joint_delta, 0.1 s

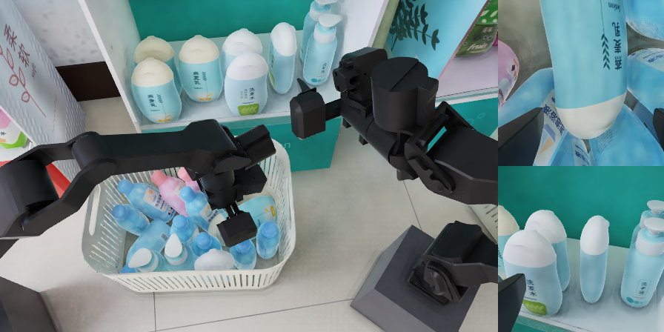R joints -6 51 30 0 22 8, 282 -228 395, 90 28 -34, 30 -96 0, 86. L joints -4 147 110 -54 7 7, 180 -50 115, -12 -5 -99, -94 -31 13, 65. Camera -112 -63 887, 46 -5 -89, -11 -99 0

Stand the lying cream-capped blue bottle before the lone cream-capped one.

R500500500500500500499 L507534502531513501502
